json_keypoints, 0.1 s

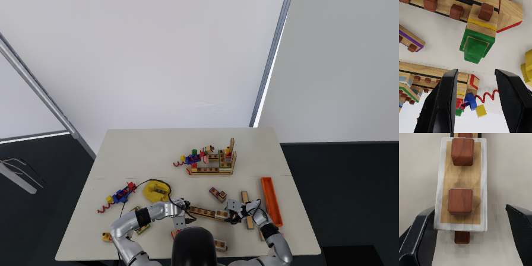R 278 -152 46, 14 70 -70, 98 -21 -1, 52. L 305 49 125, 46 -20 -87, 4 98 -20, 31. Camera -64 -9 1015, 67 -3 -74, -4 -100 0
{"right": {"points": [260.4, -236.6, 130.2, 242.5, -144.8, 46.9, 312.8, -160.0, 46.1]}, "left": {"points": [249.9, 72.6, 229.0, 306.1, 74.0, 119.9, 303.9, 23.9, 130.2]}}

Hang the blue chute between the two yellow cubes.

{"right": {"points": [260.5, -236.5, 130.0, 242.4, -144.7, 46.7, 312.9, -159.7, 46.0]}, "left": {"points": [247.3, 89.9, 243.1, 303.8, 71.7, 135.7, 312.8, 28.0, 159.9]}}
